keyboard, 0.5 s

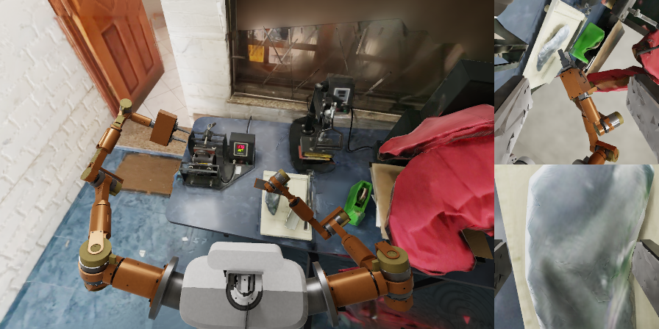R 146 1146 636, 16 86 48, 95 0 -31, 53. L -289 962 813, 91 40 -13, 42 -80 44, 41. Camera 1265, 1 83 56, 100 -1 0

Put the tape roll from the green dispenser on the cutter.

R> x7
